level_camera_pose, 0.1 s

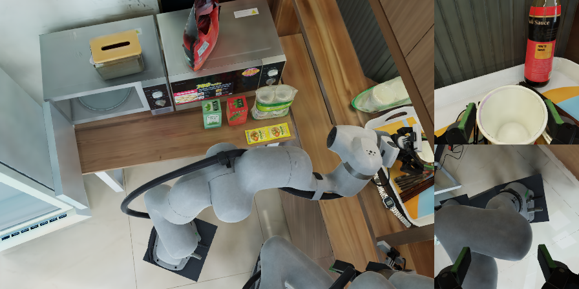R 366 1142 0, -32 94 15, 76 35 -54, 86. L 676 1108 367, 97 21 -8, -8 0 -100, 86. Camera 1589, 0 94 34, 100 0 0
R592786250468594515576535446086 L669777342597521492492500400086

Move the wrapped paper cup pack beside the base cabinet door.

L669777341597521492492500400086
